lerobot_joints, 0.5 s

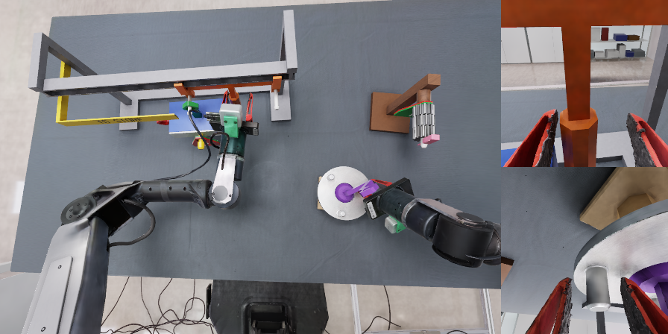R joints 16 112 -33 -50 -68 -122, 341 -258 117, 41 22 -88, -47 88 1, 33. L joints -8 159 -68 122 84 -88, 548 52 196, 99 -13 -6, -13 -99 -3, 50. Camera 304 -8 717, 15 7 -99, -2 -100 -7
{"right_j1.pos": 15.6, "right_j2.pos": 111.6, "right_j3.pos": -33.4, "right_j4.pos": -50.3, "right_j5.pos": -68.2, "right_j6.pos": -121.6, "right_grip.pos": 33, "left_j1.pos": -7.6, "left_j2.pos": 158.8, "left_j3.pos": -68.2, "left_j4.pos": 121.9, "left_j5.pos": 83.5, "left_j6.pos": -88.1, "left_grip.pos": 51}

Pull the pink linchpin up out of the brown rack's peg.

{"right_j1.pos": 17.3, "right_j2.pos": 109.6, "right_j3.pos": -30.8, "right_j4.pos": -49.7, "right_j5.pos": -70.2, "right_j6.pos": -115.2, "right_grip.pos": 36, "left_j1.pos": -7.6, "left_j2.pos": 158.8, "left_j3.pos": -68.2, "left_j4.pos": 121.9, "left_j5.pos": 83.5, "left_j6.pos": -88.1, "left_grip.pos": 51}
